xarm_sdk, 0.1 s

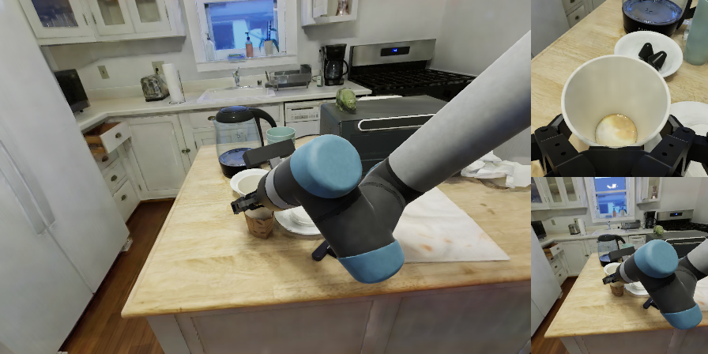R 691 197 91, 76 -16 -63, -21 -98 0, 85. Camera 319 460 405, 69 -53 -49, -64 -76 -7
arm.set_servo_cartesian([690.8, 197.3, 90.6, 179.7, -50.9, -11.7])
arm.set_gripper_position(848)

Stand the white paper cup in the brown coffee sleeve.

arm.set_servo_cartesian([686.0, 198.2, 92.0, 179.7, -50.9, -11.8])
arm.set_gripper_position(850)
